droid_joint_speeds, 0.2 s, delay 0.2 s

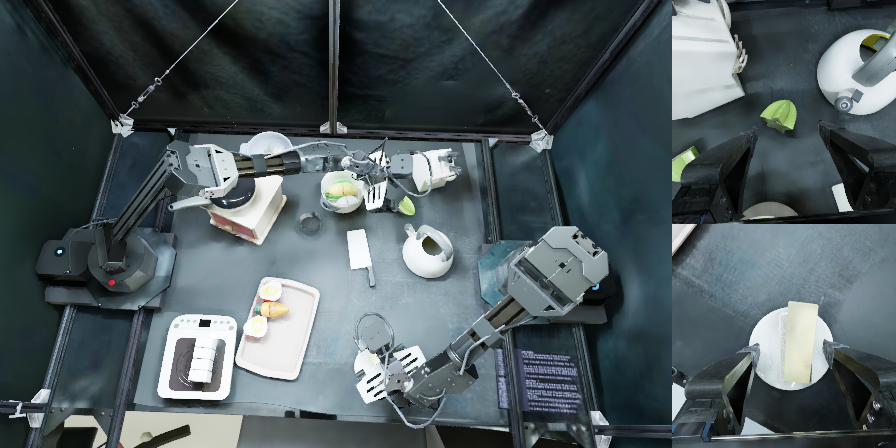R joints 42 21 17 -29 58 117, -202 -120 35, 33 24 -91, 55 -84 -3, 62. L joints 22 44 -25 -28 35 41, 193 -171 77, -4 -67 -74, -100 4 1, 62. Camera -320 -19 1040, 41 0 -91, 3 -100 2

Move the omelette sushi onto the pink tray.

[0.00, -0.01, 0.01, -0.01, -0.01, -0.01, 0.68, 0.00, 0.00, 0.00, 0.00, 0.00, 0.00, 0.00]
